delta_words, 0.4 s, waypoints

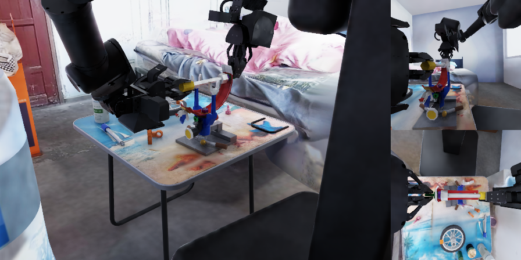R 118 263 1023, -19 97 -15, -62 1 79, 7. L -29 271 914, 79 0 61, -3 100 3, 24. Camera 461, 0 40 92, 100 0 0

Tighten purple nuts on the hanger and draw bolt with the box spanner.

R near 1 tipaway 0 close 7 L right 2 near 2 tipnear 5 tipright 3 close 24
